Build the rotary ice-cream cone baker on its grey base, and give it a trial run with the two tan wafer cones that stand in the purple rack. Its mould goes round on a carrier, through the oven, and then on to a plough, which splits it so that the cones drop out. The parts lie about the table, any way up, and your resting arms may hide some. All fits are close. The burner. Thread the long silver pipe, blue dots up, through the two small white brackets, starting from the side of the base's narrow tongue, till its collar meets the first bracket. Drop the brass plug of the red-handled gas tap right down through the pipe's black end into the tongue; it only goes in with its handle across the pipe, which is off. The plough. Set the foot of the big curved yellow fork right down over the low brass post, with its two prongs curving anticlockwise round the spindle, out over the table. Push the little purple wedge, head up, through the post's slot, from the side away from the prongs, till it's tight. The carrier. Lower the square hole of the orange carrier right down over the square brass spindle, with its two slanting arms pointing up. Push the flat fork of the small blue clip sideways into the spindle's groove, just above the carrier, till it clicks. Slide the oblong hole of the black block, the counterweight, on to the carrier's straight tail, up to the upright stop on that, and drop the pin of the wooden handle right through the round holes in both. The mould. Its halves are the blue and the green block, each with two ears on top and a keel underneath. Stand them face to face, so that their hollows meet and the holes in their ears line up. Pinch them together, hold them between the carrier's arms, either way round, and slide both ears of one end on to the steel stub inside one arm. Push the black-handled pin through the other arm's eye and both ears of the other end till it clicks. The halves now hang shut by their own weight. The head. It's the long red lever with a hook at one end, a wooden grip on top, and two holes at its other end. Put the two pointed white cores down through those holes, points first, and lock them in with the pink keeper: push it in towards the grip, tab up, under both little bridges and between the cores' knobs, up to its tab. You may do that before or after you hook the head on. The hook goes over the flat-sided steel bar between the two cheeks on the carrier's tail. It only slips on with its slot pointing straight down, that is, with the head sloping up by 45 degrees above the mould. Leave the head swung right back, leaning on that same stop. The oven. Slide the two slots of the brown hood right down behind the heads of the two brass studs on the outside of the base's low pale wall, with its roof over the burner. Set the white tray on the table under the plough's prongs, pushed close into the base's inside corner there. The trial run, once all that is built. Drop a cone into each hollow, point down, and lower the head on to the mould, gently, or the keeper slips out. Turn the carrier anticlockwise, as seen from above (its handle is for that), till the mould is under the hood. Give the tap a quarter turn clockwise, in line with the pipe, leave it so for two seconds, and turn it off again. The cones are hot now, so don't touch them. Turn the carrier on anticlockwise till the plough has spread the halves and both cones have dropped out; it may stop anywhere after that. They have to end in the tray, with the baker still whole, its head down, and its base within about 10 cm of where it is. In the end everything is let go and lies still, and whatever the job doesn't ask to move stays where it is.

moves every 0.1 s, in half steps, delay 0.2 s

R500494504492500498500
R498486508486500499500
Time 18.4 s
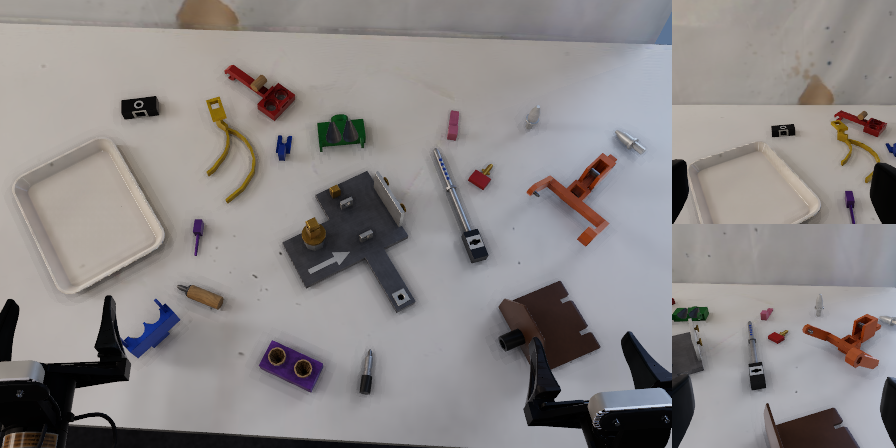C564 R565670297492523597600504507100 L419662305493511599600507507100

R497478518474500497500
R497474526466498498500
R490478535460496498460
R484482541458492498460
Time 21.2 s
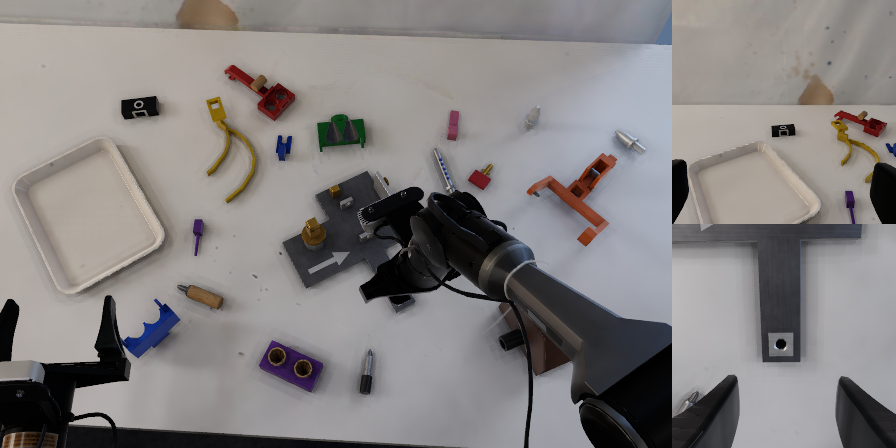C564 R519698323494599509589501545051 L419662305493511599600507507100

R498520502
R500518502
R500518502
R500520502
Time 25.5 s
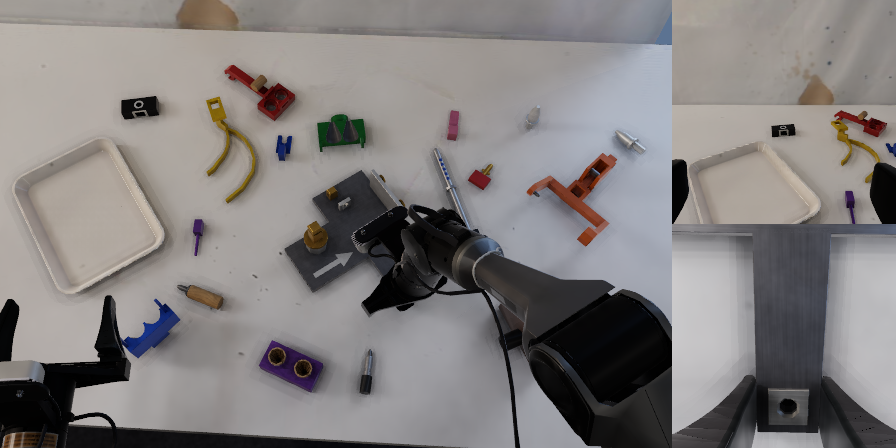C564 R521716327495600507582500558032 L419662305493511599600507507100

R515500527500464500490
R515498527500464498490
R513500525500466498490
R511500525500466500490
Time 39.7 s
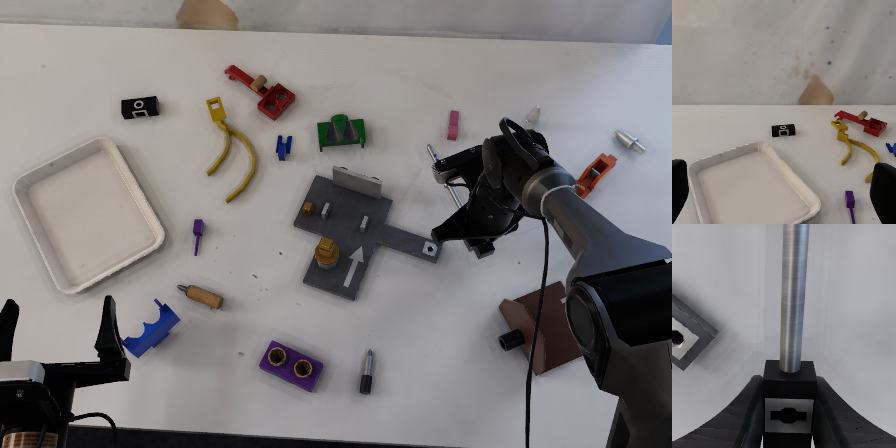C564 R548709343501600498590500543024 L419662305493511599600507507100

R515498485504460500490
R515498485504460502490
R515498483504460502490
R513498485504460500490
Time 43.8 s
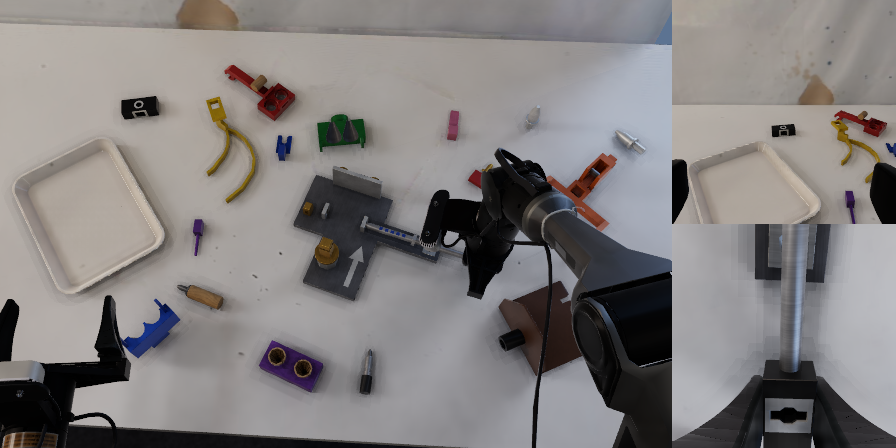C564 R547713337502600500532499595024 L419662305493511599600507507100

R488500501
R492498500
R494498498
R494498498
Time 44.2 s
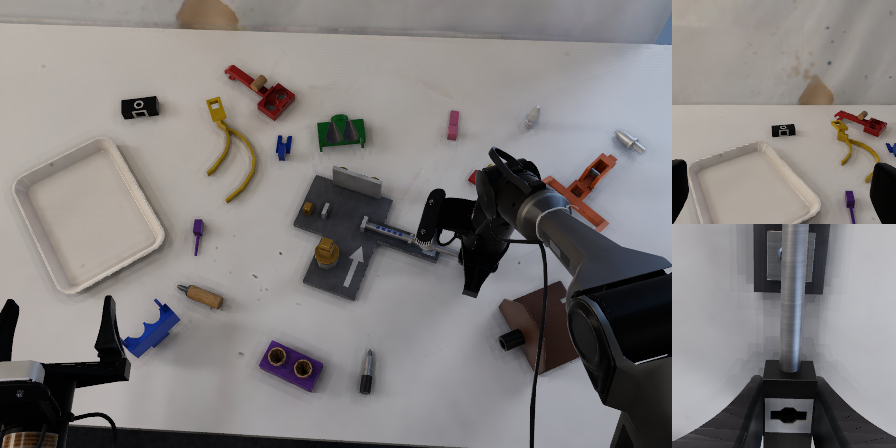C564 R546713337502600500533499594024 L419662305493511599600507507100

R494498498
R494498498
R494498498
R494498498
R496498500
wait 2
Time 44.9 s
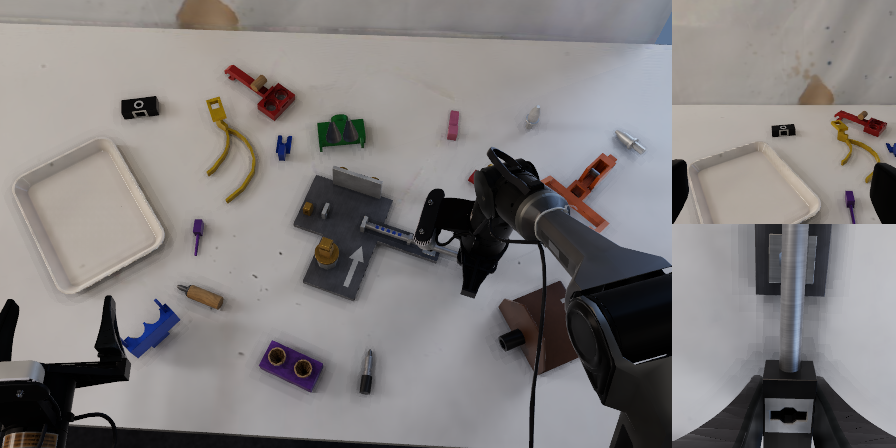C564 R546713337502600500534500594024 L419662305493511599600507507100

hold
R488498505
R480496507
R474496509
R472496509
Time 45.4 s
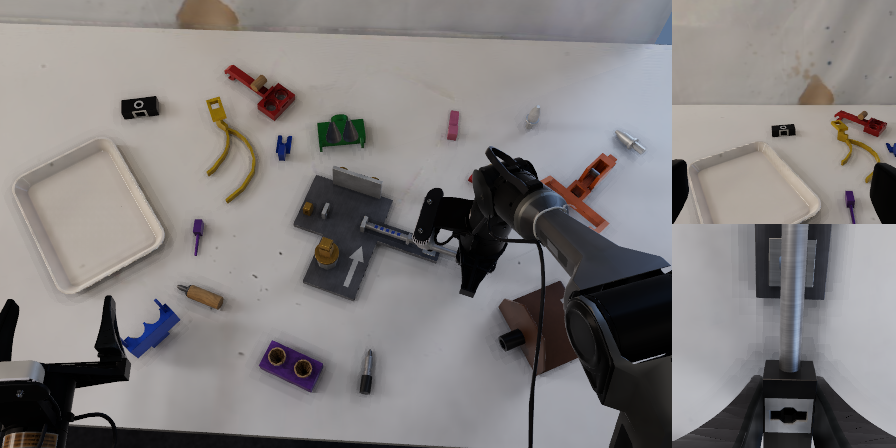C564 R544713338502600500534499594024 L419662305493511599600507507100

R474496507
R478498507
R480498505
R480500505
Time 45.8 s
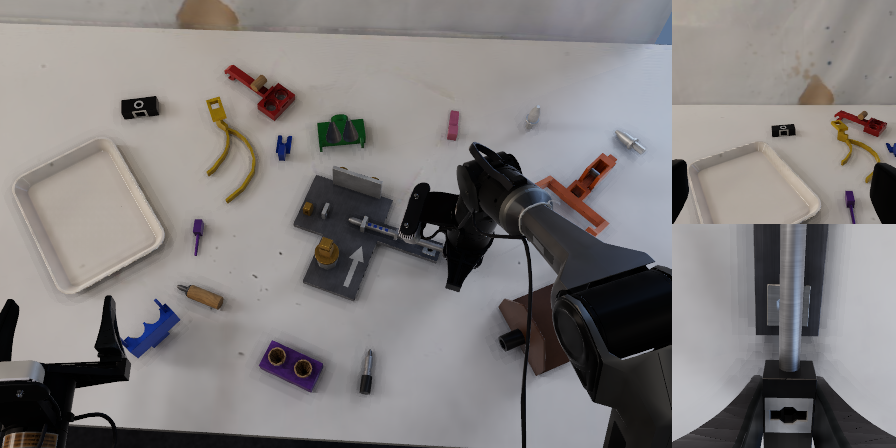C564 R540713339502600500534499594024 L419662305493511599600507507100

R476502507
R474506507500500502490
R482504505
R486504503
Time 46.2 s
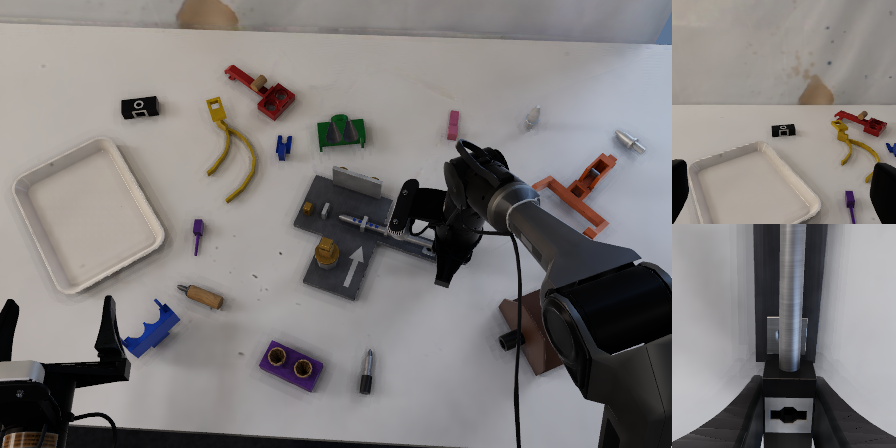C564 R536713341502600501534499594024 L419662305493511599600507507100

R484504503
R484504503
R484504501
R486504501
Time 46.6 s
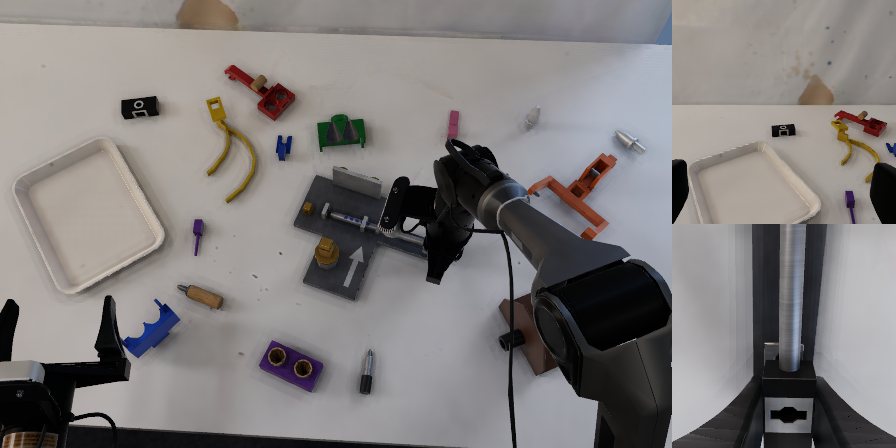C564 R533713342502600502533498595024 L419662305493511599600507507100

R484504501
R488504501
R492504498
R492504498
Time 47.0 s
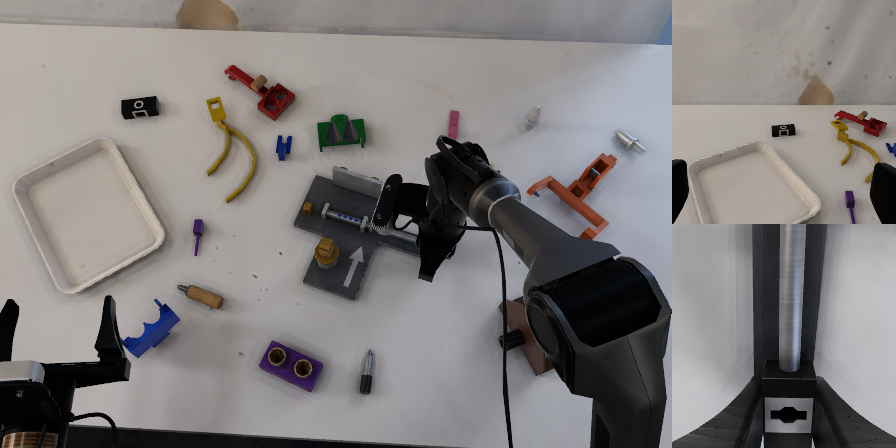C564 R532713343502600500534499594024 L419662305493511599600507507100

R494506500
R494506498
R494506498
R494506500
R494506500
R494506500
R494506498
R494506498
R494506500
R494506500
R494506500
R492506498500502504490
R492508498
R488506501
R486506503
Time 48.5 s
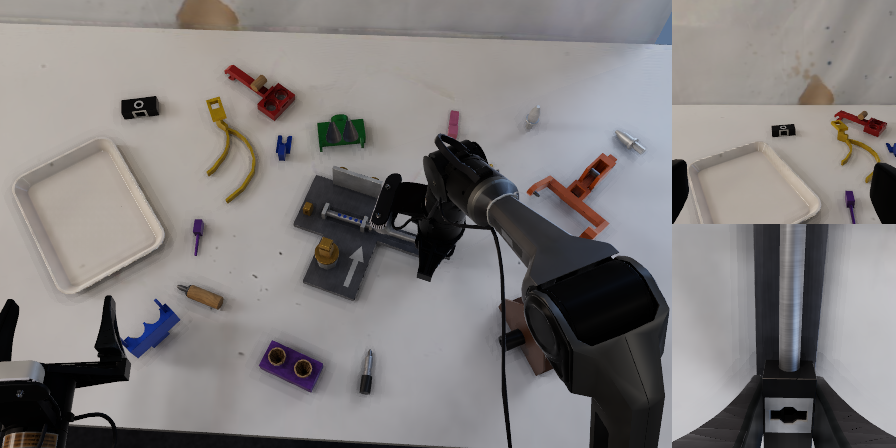C564 R531713343502600500534500594024 L419662305493511599600507507100

R486506503
R488504503
R488504503
R488504503
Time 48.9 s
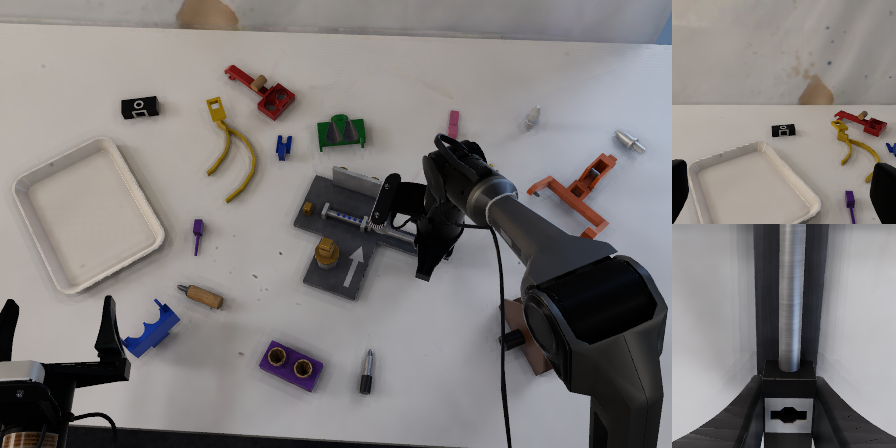C564 R531713343502600499535500594024 L419662305493511599600507507100

R488504503
R488502503
R490504501
R490502501
R490502503
R490502503
R492502502
R492502502
R490502503
R492502502
R490502503
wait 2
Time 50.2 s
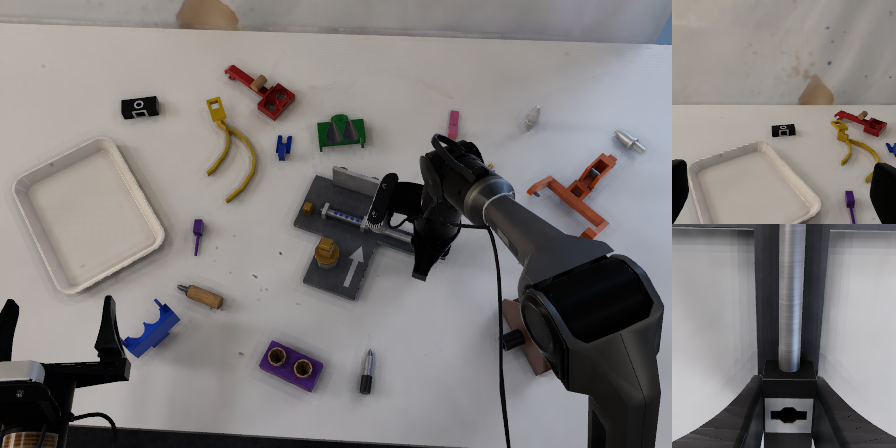C564 R530714343501600500535500594024 L419662305493511599600507507100

hold
R498500500502500502514
R498500500502500502509
R498500500502500500507
R508500498
R512500497
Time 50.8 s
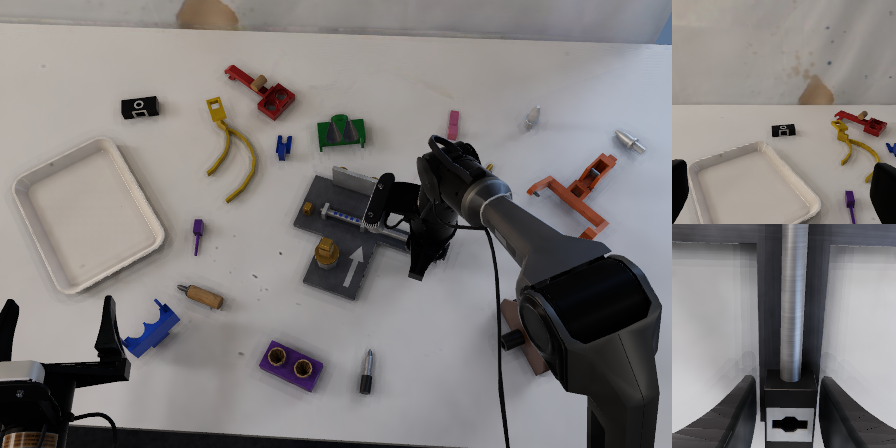C564 R528714343500600501534499594033 L419662305493511599600507507100

R514500497
R516476497
R518452497
R520440505500514498500
R527432511502526498500
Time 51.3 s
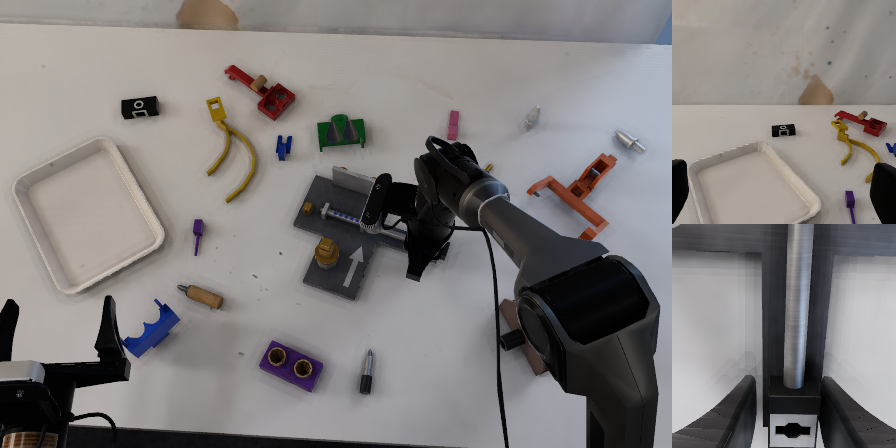C564 R527712343500600501534499594033 L419662305493511599600507507100

R529450516504540496500
R535466520504548496500
R541478524504552496515
R543484524504554496515
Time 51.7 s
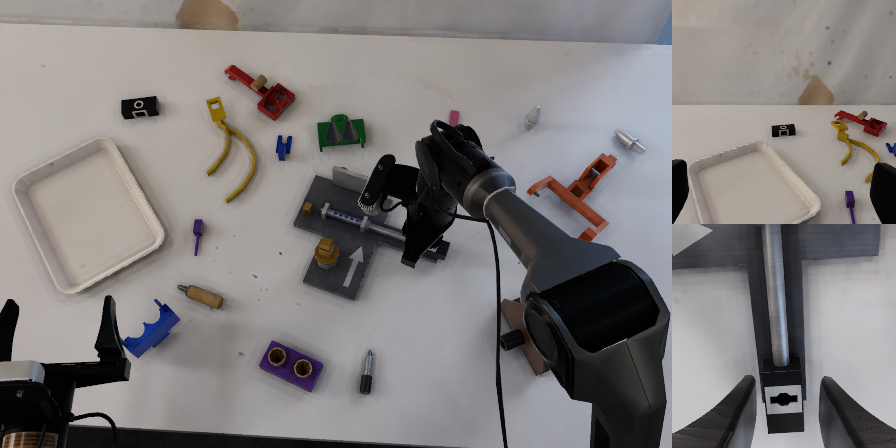C564 R527705346500600503548497588033 L419662305493511599600507507100

R543488524504554496508
R543492524504554494500
R545494524504552494500
R545494522504552496500
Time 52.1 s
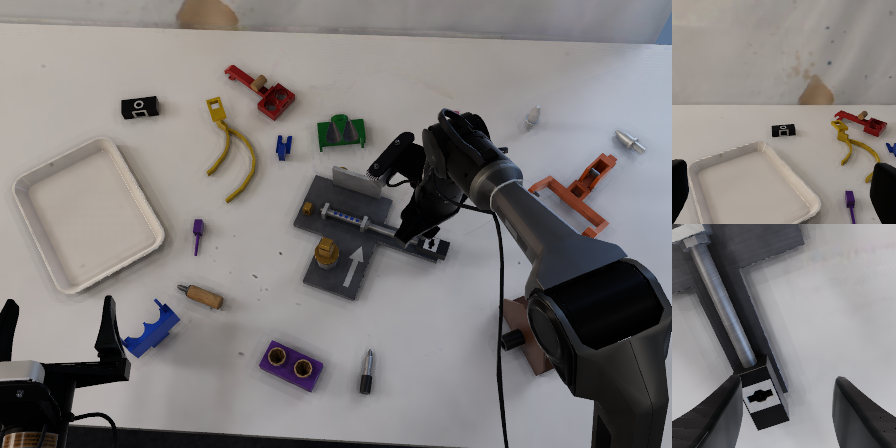C564 R530703351501600507571494571047 L419662305493511599600507507100

R545494522504554496500
R545494524504554496500
R545494524506554496500
R545494522506554498500
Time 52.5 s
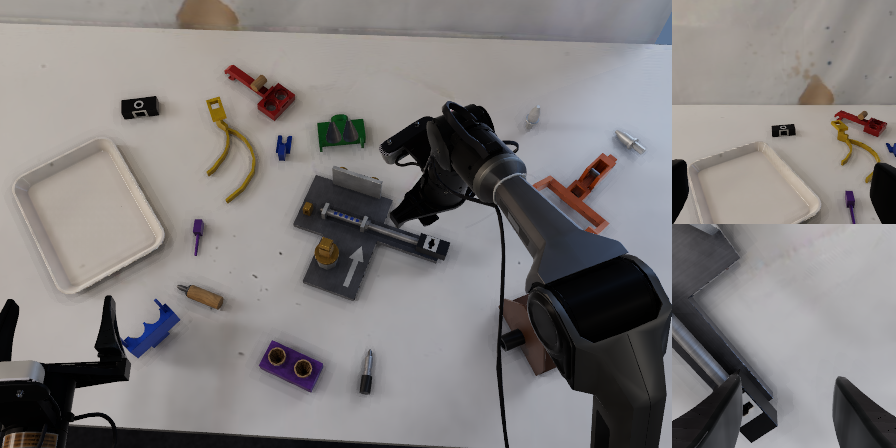C564 R532702355504599510587492548047 L419662305493511599600507507100

R545492522506554498500
R545492524506552498500
R547492522506552498500
R547492522506552498500
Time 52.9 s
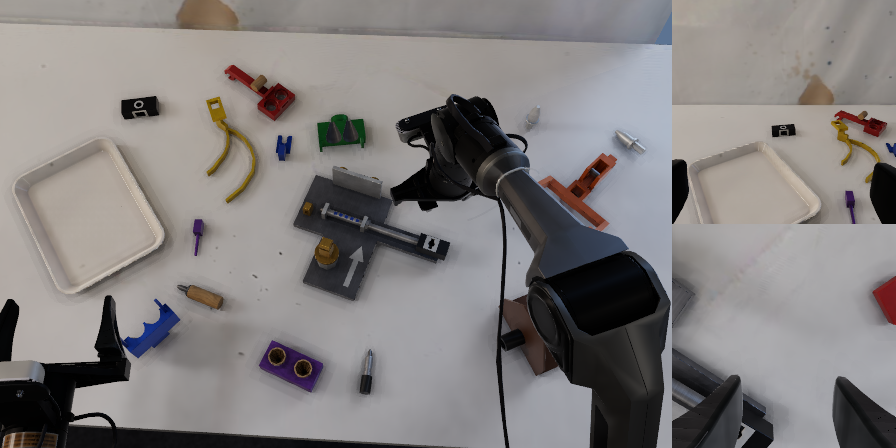C564 R535701359506599513597491522047 L419662305493511599600507507100

R547492520506554498500
R547492520506554500500
R549492519508554500500
R549492519508552500500
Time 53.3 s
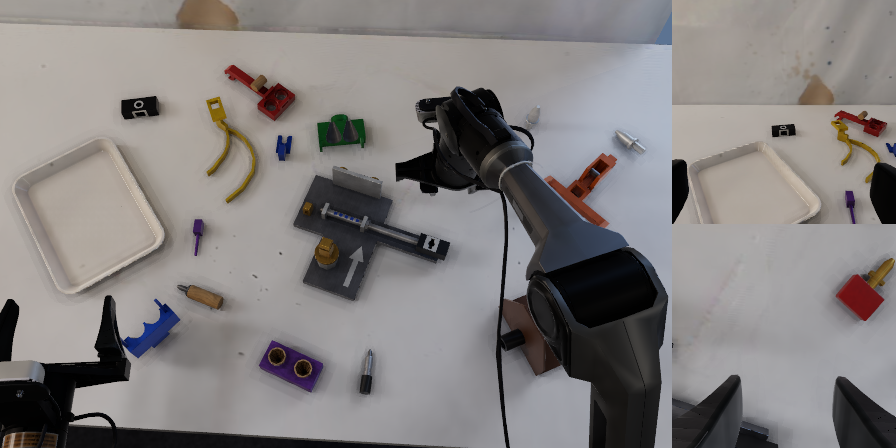C564 R538700363508598516600492495047 L419662305493511599600507507100

R549492519508552500500
R549492519508552500500
R549492519508554500500
R551492519508554500500
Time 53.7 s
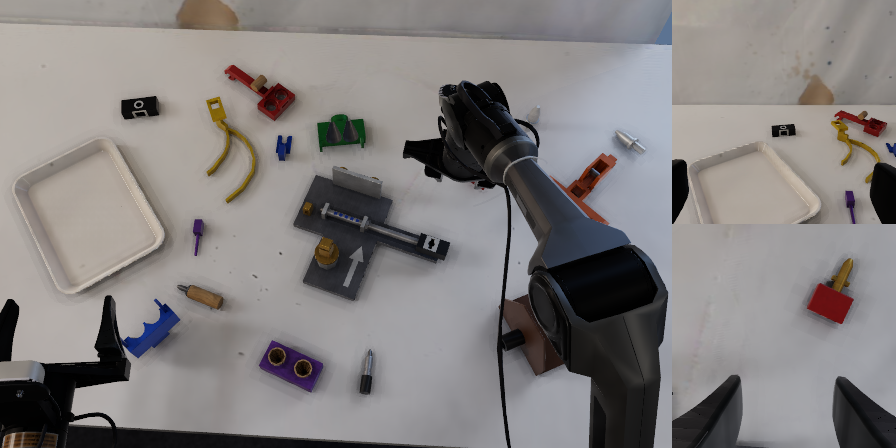C564 R541699366511598518595496468047 L419662305493511599600507507100

R551498517508548500500
R549502515506544500500
R545512512504530498500
R538516508500518498500
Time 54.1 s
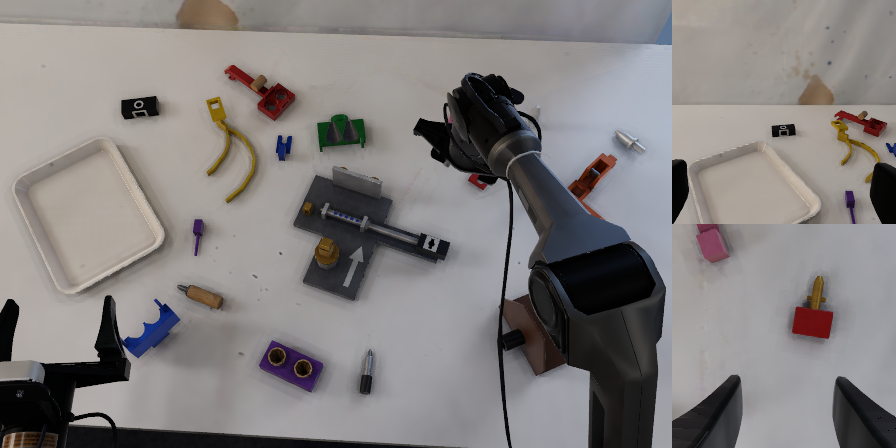C564 R544699370513597521584500445047 L419662305493511599600507507100

R534518506500510496500
R532516506500506496500
R530512506502504496500
R530512504500504496500
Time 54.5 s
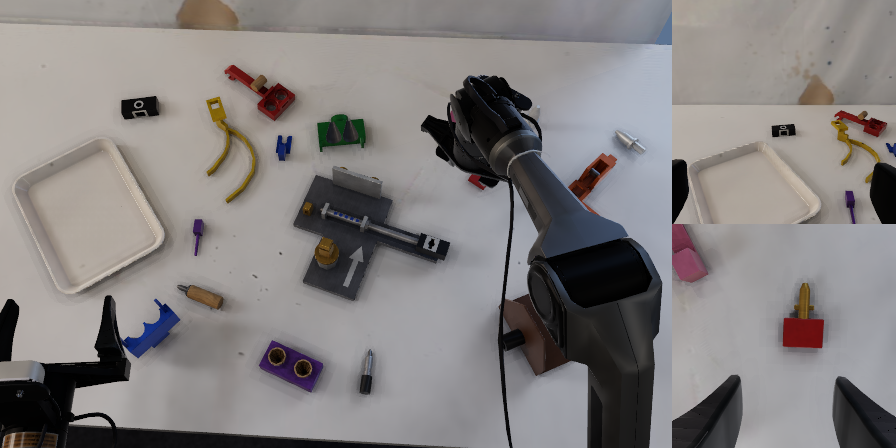C564 R546702371514597520580500440047 L419662305493511599600507507100

R532516504500504496500
R532518500498504494500
R532512500498504494500
R530506498498504494500
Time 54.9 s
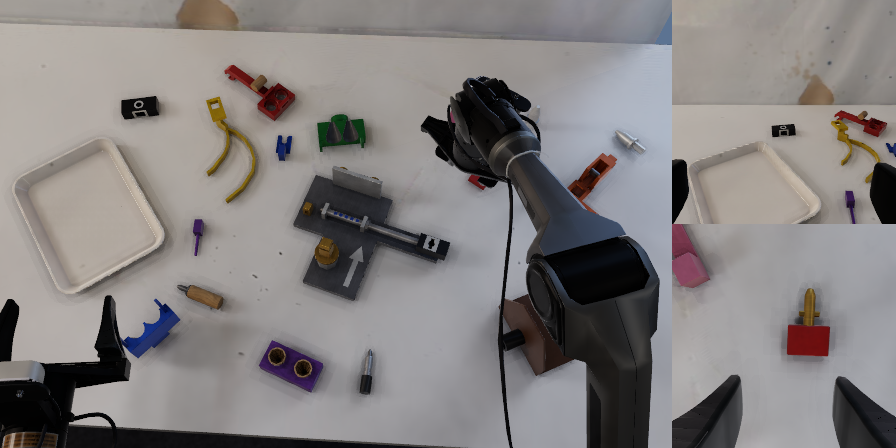C564 R546704372514597521580501440047 L419662305493511599600507507100

R530502498500506496500
R530500498500506496500
R530500498500504496500
R530500496500504496500
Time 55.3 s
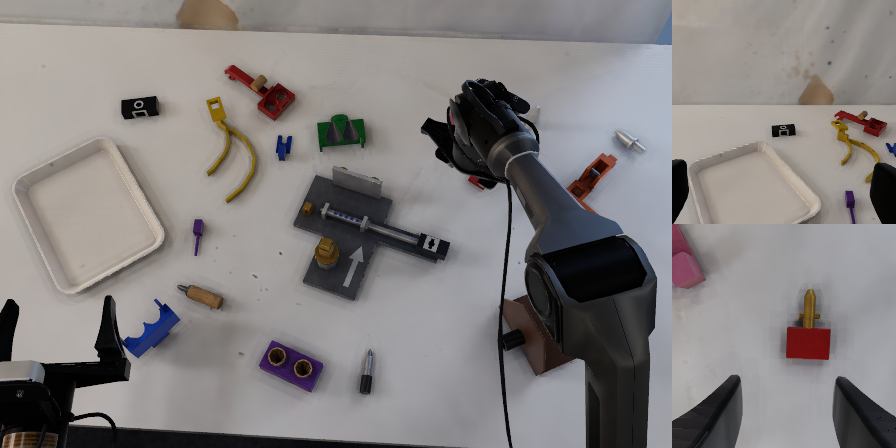C564 R546705372514597521580501440047 L419662305493511599600507507100

R530500496498504496500
R530498496498504496500
R530496498500504494500
R528496497500504496500
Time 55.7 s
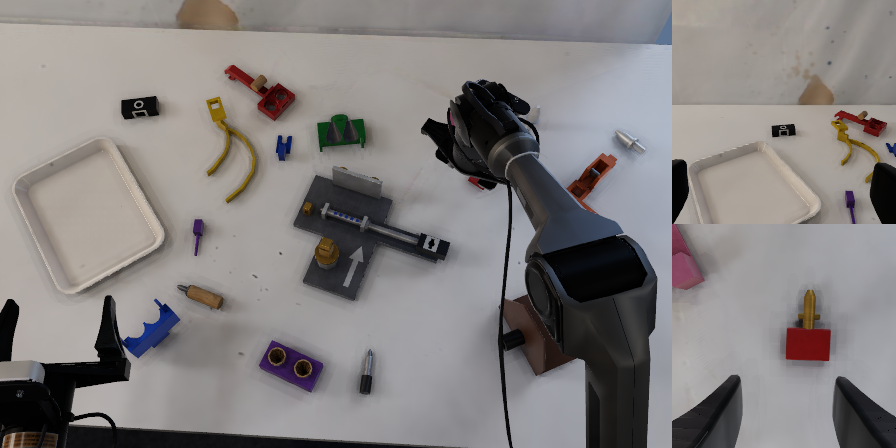C564 R547706372514597520580501440047 L419662305493511599600507507100

R528496497500504496500
R528496497498504496500
R528496499500504496500
R528496499500504496500
R528494499500504496500
R528494499500504496500
R528496499500504496500
R528496499500504496500
R528496499500504496500
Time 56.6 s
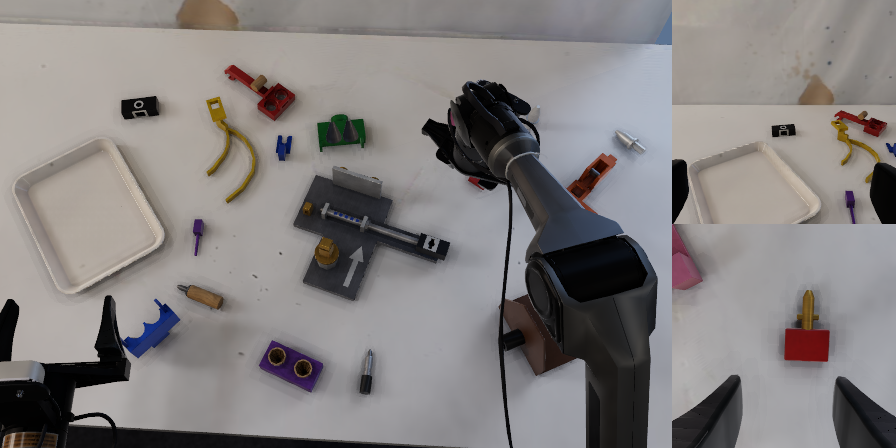C564 R547706372514597520580501440047 L419662305493511599600507507100

R528494499500504496500
R528494499500504496500
R524496497
R520496497
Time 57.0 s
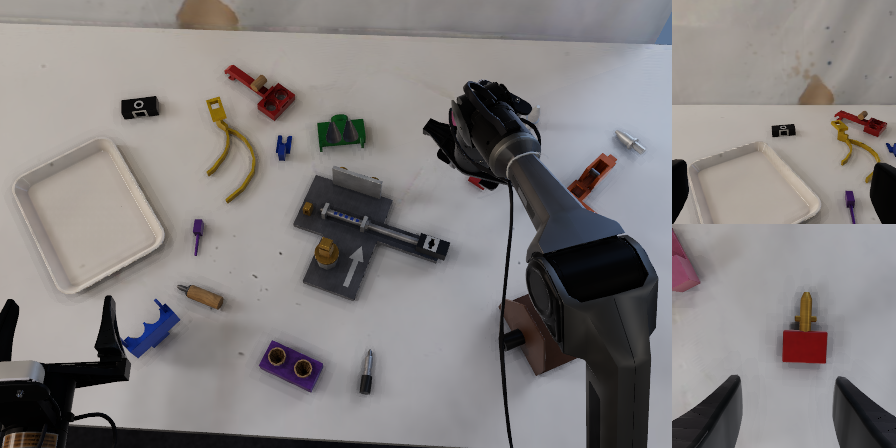C564 R548706372515597520579501439047 L419662305493511599600507507100

R518494497
R518492499
R518494499
R518494499
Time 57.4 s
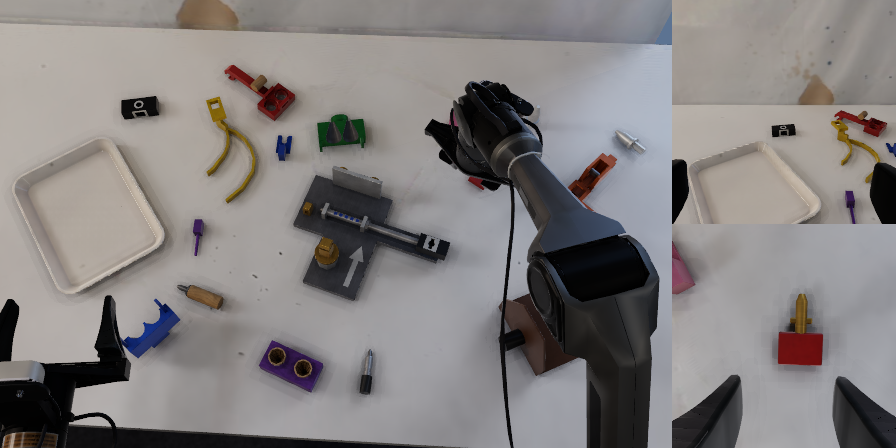C564 R548706372515597520579500439047 L419662305493511599600507507100

R518492499
R518492499
R518492499
R518494499
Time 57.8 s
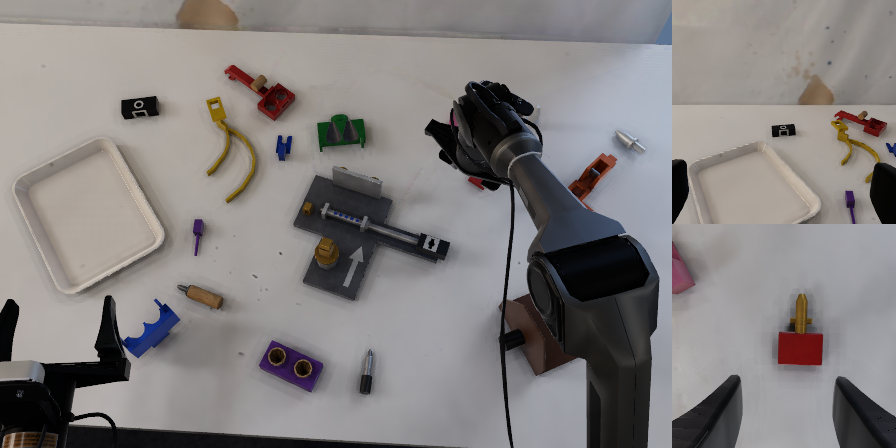C564 R548706372515597520579500439047 L419662305493511599600507507100

R518494499
R514494497
R512494497
R512494497
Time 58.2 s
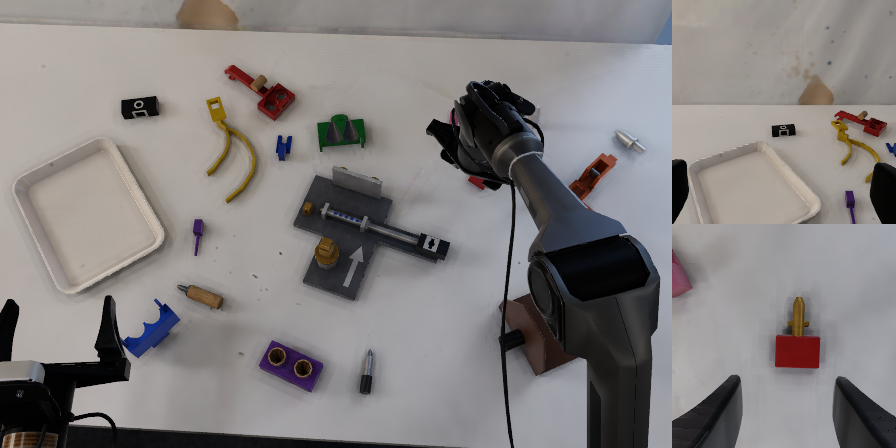C564 R548706372515597520579500439047 L419662305493511599600507507100

R512492499
R510492499
R512492499
R512492499
R512492499
R512494499
R512492499
R510494497
R508494498
R506494498
R506494498
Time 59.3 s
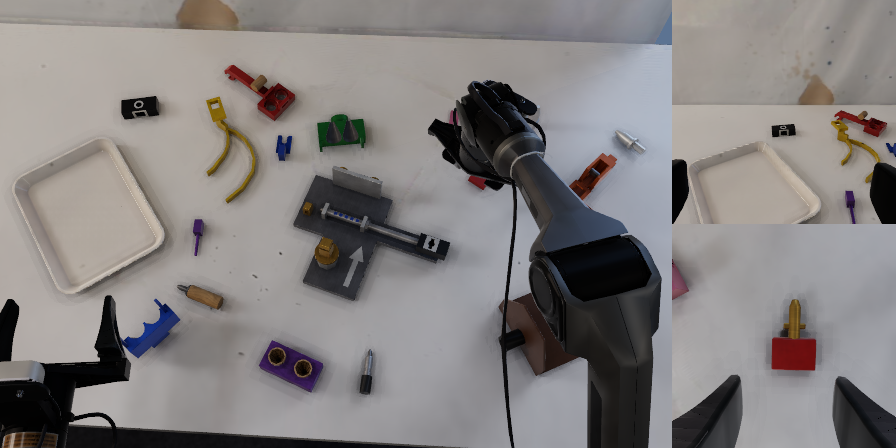C564 R549706372516597520579500439047 L419662305493511599600507507100

R506494498
R506494500
R506496498
R506496498
R506496498
R506496498
R506496498
R512510501
R516526507498504498500
R517540511
R515550511
R511546511
R507538510
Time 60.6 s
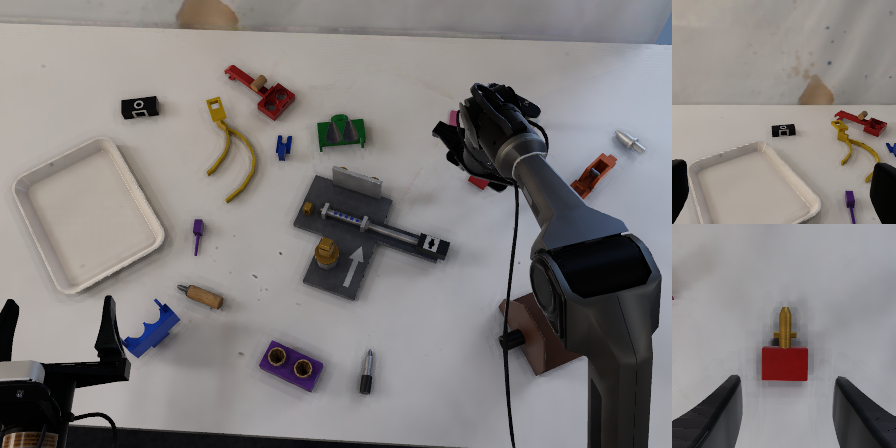C564 R552710372517597519578499438047 L419662305493511599600507507100

R506528508
R504524506
R504518504500500500460
R504514502500500500460
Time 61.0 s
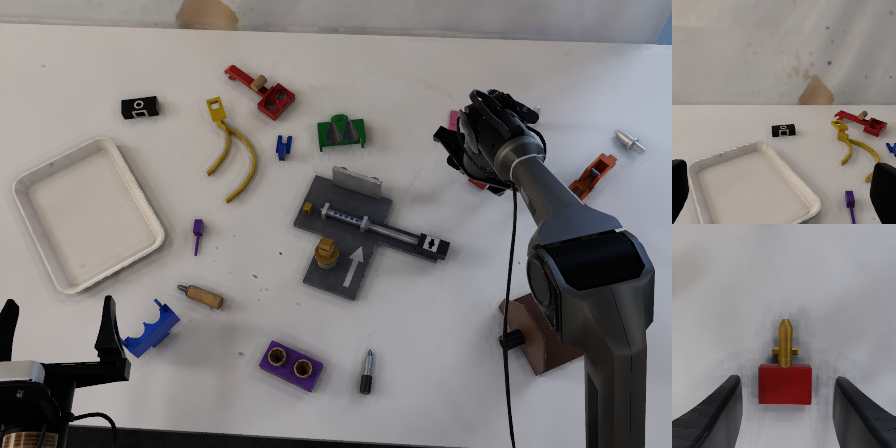C564 R552714374517597519578499438047 L419662305493511599600507507100

R502512500498500500468
R504512498498500498487
R504512498
R504512498
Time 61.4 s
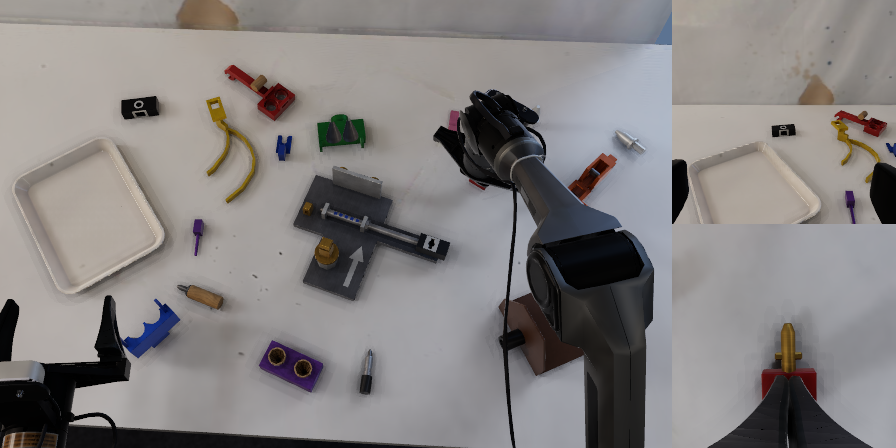C564 R552714374516597520578500438000 L419662305493511599600507507100

R502512498
R502490496
R502466496
R502456496
R500450498
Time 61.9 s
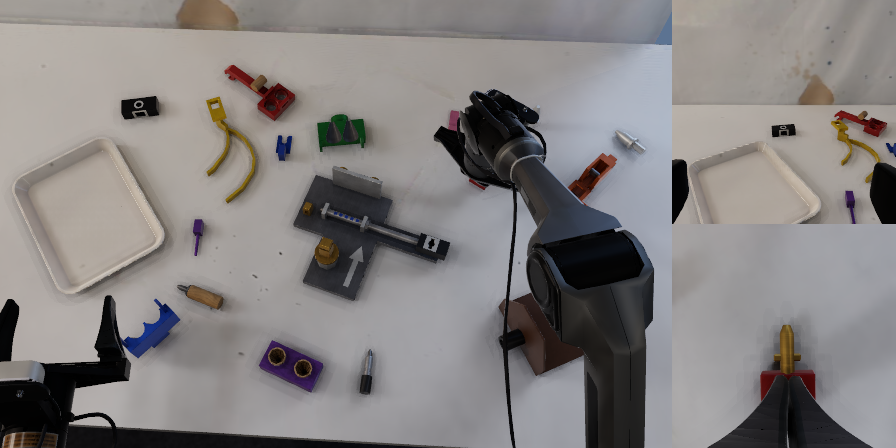C564 R553714374517596520578499438000 L419662305493511599600507507100

R500466500
R498482498
R498492498
R498496498
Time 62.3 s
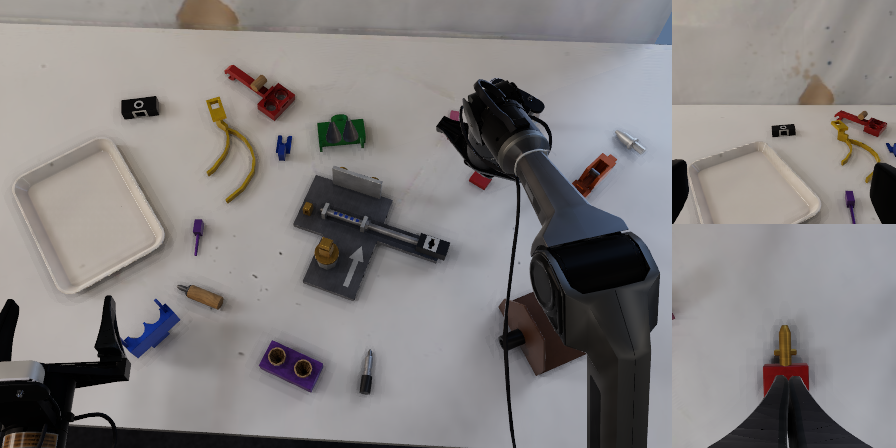C564 R553708374518596520578499438000 L419662305493511599600507507100

R498494498
R498494498
R498494498
R498496498
R498496498
R498496500
R498496500
R498496500
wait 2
R498498500498500502520
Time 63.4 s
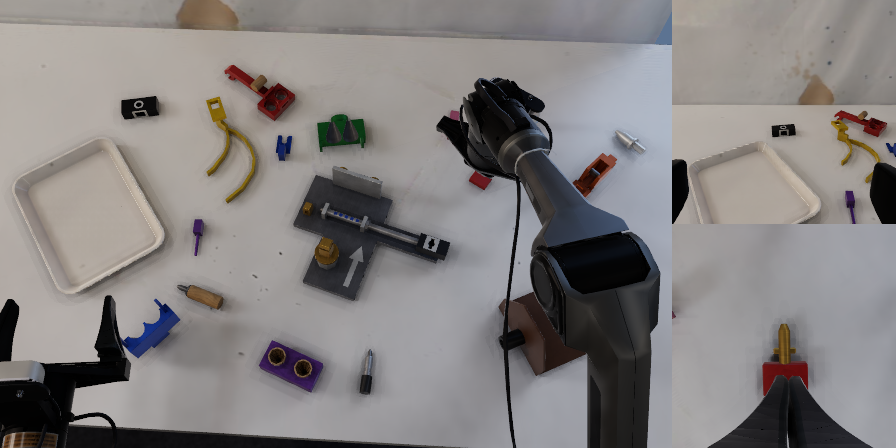C564 R553707374518596520578499438000 L419662305493511599600507507100

R498498500498500502520
R500498500500500502513
hold
hold
R500502496
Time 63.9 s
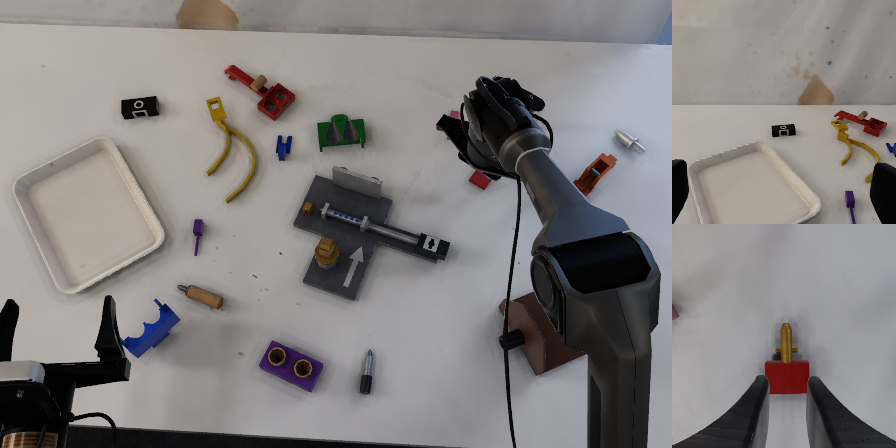C564 R553707374517597520578499438019 L419662305493511599600507507100

R500502496
R498488494
R495472490
R493462488
R491458486
